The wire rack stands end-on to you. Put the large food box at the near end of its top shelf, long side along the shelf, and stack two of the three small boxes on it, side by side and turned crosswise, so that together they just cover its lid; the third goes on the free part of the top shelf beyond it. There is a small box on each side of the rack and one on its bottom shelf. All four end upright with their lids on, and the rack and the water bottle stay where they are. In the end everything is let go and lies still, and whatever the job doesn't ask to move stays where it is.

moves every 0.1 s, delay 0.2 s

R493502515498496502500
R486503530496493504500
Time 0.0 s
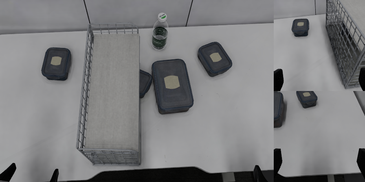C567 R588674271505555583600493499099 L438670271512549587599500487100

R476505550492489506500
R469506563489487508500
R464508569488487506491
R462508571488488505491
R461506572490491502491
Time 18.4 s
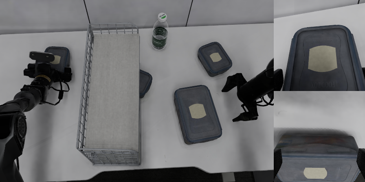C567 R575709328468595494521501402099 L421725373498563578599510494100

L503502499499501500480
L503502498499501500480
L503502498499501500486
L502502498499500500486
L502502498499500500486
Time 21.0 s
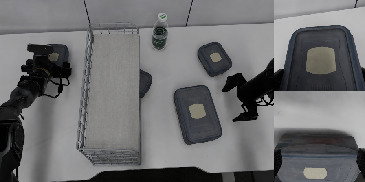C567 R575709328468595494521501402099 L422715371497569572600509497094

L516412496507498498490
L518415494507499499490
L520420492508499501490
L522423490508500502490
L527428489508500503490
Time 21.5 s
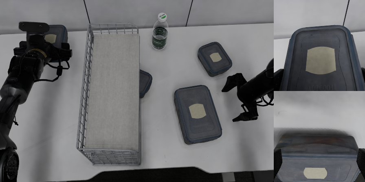C567 R575709328468595494521501402099 L430682368496568573600506500094

L532432488507500503490
L540440487507500502490
L545446486507500502490
L553458487507500501490
L559468487506500500490
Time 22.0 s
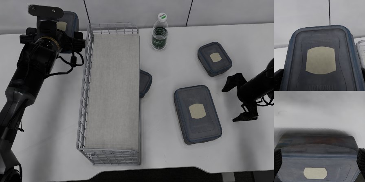C567 R575709328468595494521501402099 L446660363494566575599512498094

L562485490505500498490
L563501492504499498490
L555517496503498497490
L547525500503498496490
L531529504504498496490
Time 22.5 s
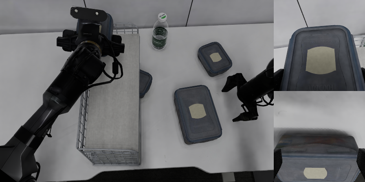C567 R575709328468595494521501402099 L472656357493565575599513497094

L519533506504498496490
L511525507504499497490
L507516507504501497490
L505503507505502497490
L504495507505502497490
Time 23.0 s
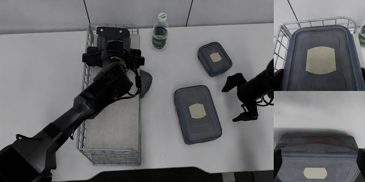C567 R575709328468595494521501402099 L482672356491567574599512501094

L504492507505502498490
L503491506504502498490
L503491506504502498490
L503492506504502498490
L502493505503501498490
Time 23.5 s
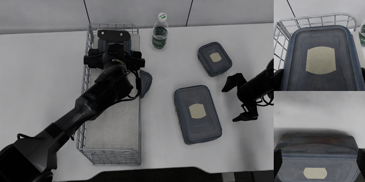C567 R575709328468595494521501402099 L482673356492566575599511501094

L500494503
L499496502
L499496501
L500497501
L500497501
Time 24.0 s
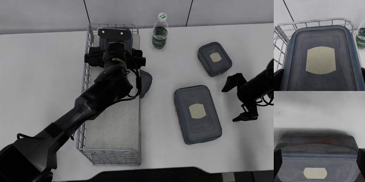C567 R575709328468595494521501402099 L483672357493564576599510500094

L500497501
L500497500
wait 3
L500503499
L499506499
L499511499
L499516498
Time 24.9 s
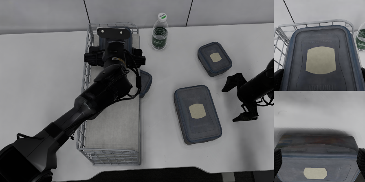C567 R575709328468595494521501402099 L483672357494564577600509500094

L499515498
L499512499
L499509499
L499508499
L498508499499500501514
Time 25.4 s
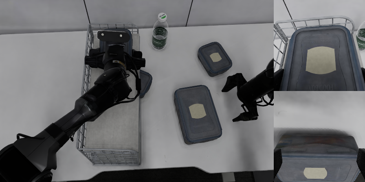C567 R575709328468595494521501402099 L483674357494563578600509501094

L498508499499500501506
L498507499
L498507498
L499506498
L499504499
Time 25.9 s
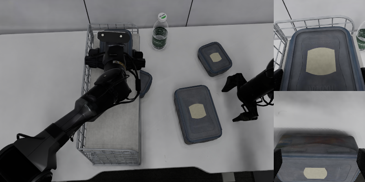C567 R575709328468595494521501402099 L483675358495562578600509500098

L500502499
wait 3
L501495497
L503488494
L508476486500502502500
L513464480500503502500
L522464470499510505493
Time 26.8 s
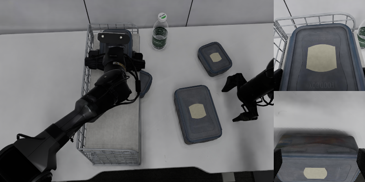C567 R575709328468595494521501402099 L483675356494563577600509500098

L530470462498516508493
L542490456495525512486
L550506452492531515489
L554525454490535518487
L556538456488536519492
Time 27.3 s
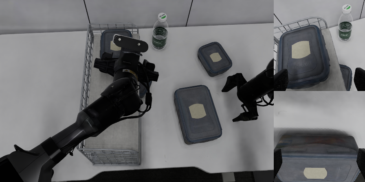C567 R575709328468595494521501402099 L495665343503565576596519480084

L555551461488537519493
L556560465488538519500
L554564470489538516500
L551566473490538514500
L546564478492537510500
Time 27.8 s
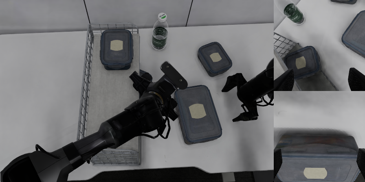C567 R575709328468595494521501402099 L514680328517578560571532438071

L541562481494535506500
L529546487497526502500
L517532493499518499500
L508517497499509498500
L504508499499504498500
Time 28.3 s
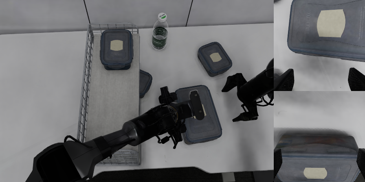C567 R575709328468595494521501402099 L530706319529588539527531409071

L503504499
L502504499
L502504499
L502504499
L502503499
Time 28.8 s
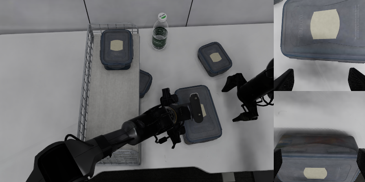C567 R575709328468595494521501402099 L532709319533587536521531407071

L501503499
hold
hold
hold
hold
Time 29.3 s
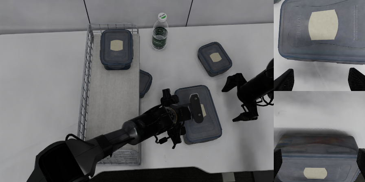C567 R575709328468595494521501402099 L532710319533587535521530407071

R496508499500502502500 L500506500
R493515499499503504500 L499512500
R490528499499502506500 L498523499
R488538499499501509500 L496531500
R488538499499501509500 L498533501
R488534498499501509500 L501532502
R488524498500501506500 L505523502
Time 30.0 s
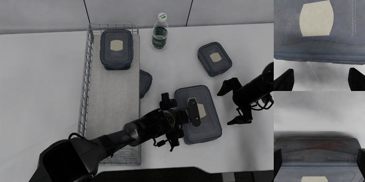C567 R573717327462592492519499402099 L531718318533588534521529407071

R487517498500501504500 L507516502
R487510498 L510506502
R486506498 L513498503
R486504497 L515492503
R487503497 L513491501
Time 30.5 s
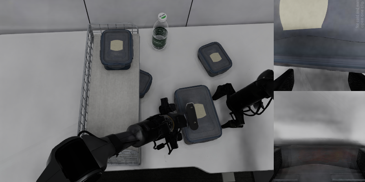C567 R569725327456590492518500402099 L532728318532588534521529407071

R491502498 L509494500
R493502497 L508494499
R493501497 L508494499
R493501497 L508493498
R493501497 L508493498
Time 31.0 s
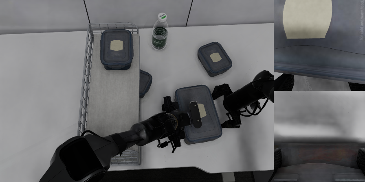C567 R567726327457590493518500402099 L534727320531588535521529407071

R493501496 L508493498
R494501497 L508494499
R494500497 L508494499
R495499497 L508494499501502498500
R495499497 L508495499501502498500
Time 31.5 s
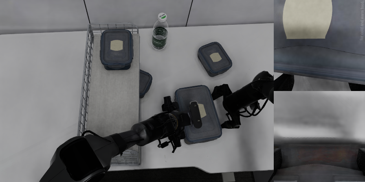C567 R567726327457590493517500401099 L534727319530589535521529407071

R495499497 L507495499502502498500
R496499498 L507495499501501497500
R496499498 L507495499501501497500
R496499498 L507496499501501498500
R496499498 L506496499
R496499498 L506496499
R496499498 L506496499
R496499498 L506496500
R496499498 L506496499
R496499498 L506496500
R496499498 L506496500
R496499498 L506496499
R496499498 L506496499
R496497496 L505494498
R496496495498499502500 L504492497
R495486495498500502500 L504483496500502499500
R494476494497501502500 L503473496500503500500
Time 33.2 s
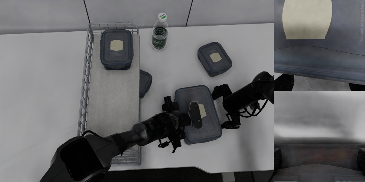C567 R567726326457590493517501401099 L534727319530589534521529407071

R492465493497504503500 L500461495501506499500
R491458493497506503500 L499451496501509498500
R487453492498509503500 L496447496502512497500
R483451492499512504500 L492446495502514497500
R478452491500513505500 L488448493502515497500
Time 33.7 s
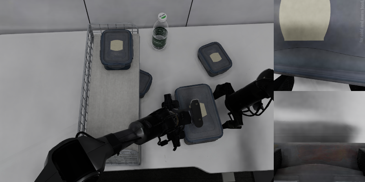C567 R566718324455589493514499401099 L532720318529590531518527405071

R475453489500513506500 L485451490502515498500
R471454489500512507500 L481456487501514499500
R469454489500512508500 L479459485500514500500
R468454490500511509500 L477462484499513500500
R467454492501510509500 L476463483499513500500
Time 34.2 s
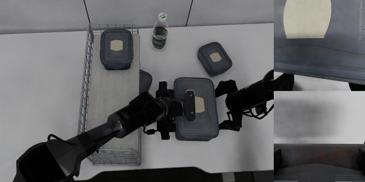C567 R558699318451587500498499400099 L525698318536589528503529404071

R466454494502509510500 L474466482498511500500
R465454496503508510500 L472468481497509500500
R463454499504506510500 L470470482497507500500
R461454502504504510500 L468473483496504500500
R458456506505502510500 L465477484496501500500
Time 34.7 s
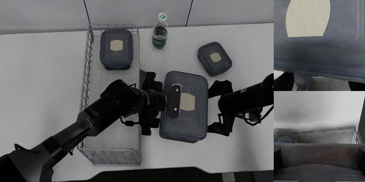C567 R546684313444583505487497401099 L514681315540588526491532406071

R456458508505500509500 L463482485495499500500
R453463510505498509500 L460489485495497499500
R451468512505497508500 L458494486495496499500
R448477513505495507500 L456501486494495499500
R447482513505494505500 L455506487494494500500
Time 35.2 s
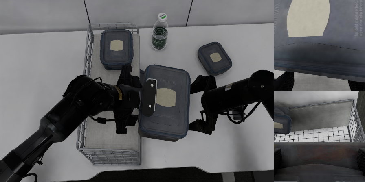C567 R530672311438578505489497401099 L498669313541587529493534406071

R450487513505495504500 L459510487494495500500
R454489511505495504500 L463513487494495500500
R465490510505496504500 L474513488494496499500
R474489509505497503500 L483512489494497499500
R484488509506499503500 L493510490495499499500
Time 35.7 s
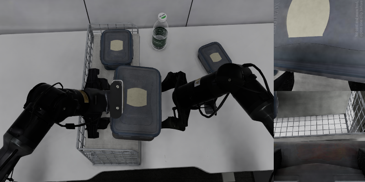C567 R514671312436577499497496400099 L481668311538587532501534406071

R489487509506500504500 L498509491495500499500
R492487509506500504500 L501508491495500499500
R492487510506500504500 L501508492495500499500
R492487510506500504500 L501508492495500499500
R492487510506500503500 L501508492495500499500
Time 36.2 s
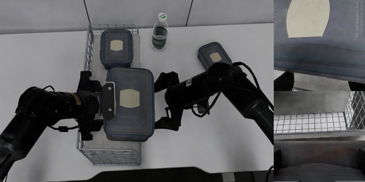C567 R509671311436577497500495400099 L477669310537587533504534406071

R493488509505500503500 L502507492495501499500
R493489508505500503500 L502507491495501499500
R494490507505500503500 L503507491495501499500
R494490507505500503500 L503507491495502499500
R494490507505500503500 L503507491495502499500
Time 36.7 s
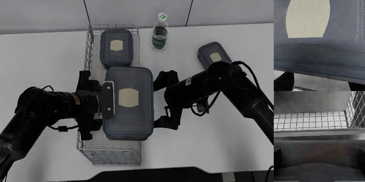C567 R509670312436576497500496400099 L476669311537587533505534406071

R494490507505500503500 L503507491495502499500
R494490507505500503500 L503507491495502499500
R494490507505500503500 L503507491495502499500
R494490507505500503500 L503507491495502500500
R494490507505500503500 L503507491495502500500
R494490507505500503500 L503507491495502500500
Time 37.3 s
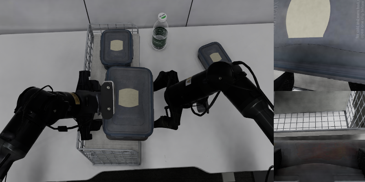C567 R509670312436576497500496400099 L476669311537587533505533406071

R494490507505500503500 L503507491495502500500
R492493506505500503500 L501512489496501500500
R491496505506500503500 L500517488497501500500
R489501504507500503500 L499523487
R488504504508500503500 L498526487498502500500
R491504504507500503500 L498523490499502500500
R494503505506500503500 L499518493
R498500503503500502500 L499509497500501500500
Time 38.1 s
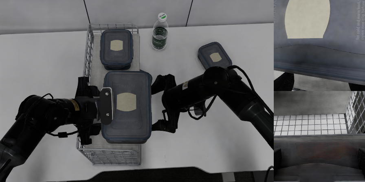C567 R507675311436577498501498400099 L475675309537586534506534406071

R501501501501500501500 L497503500501501500500
R504502500501501501500 L492498499
R506503501502502502500 L486495498500501500500
R507502503503502502500 L480480498505500500500
R509501507503504502500 L475468497509499501500
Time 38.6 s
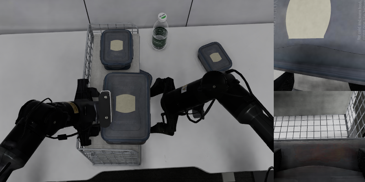C567 R507677309435576498500498400099 L474675310538585537506538408071

R505501510503504501500 L471459485512500502500
R501500511503504500500 L470457473513501502500
R495500512503504499500 L467460457513503503500
R490500513503504499500 L466463448513503504500
R488500514502504498500 L465470443513503504500
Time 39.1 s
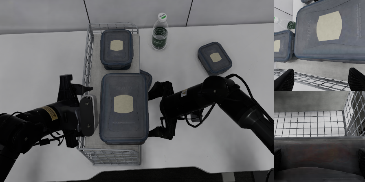C567 R505677307432573498501498400099 L470655306545571554505558419071

R490501516502505498500 L464477441513502504500
R495501516503505498500 L469490452509501505500
R500501517503505498500 L474502465504500505500
R504501517503504498500 L481513482497497506500
R507501517503504498500 L487520492494496506500
